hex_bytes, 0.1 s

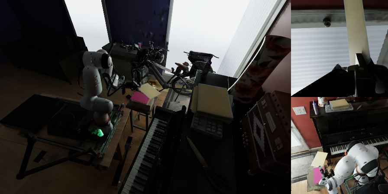R -64 879 1056, 99 17 0, -17 99 0, 4. Camera 1102, 0 70 71, 100 0 0

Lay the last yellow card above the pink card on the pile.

8B27248887FE888816FFF
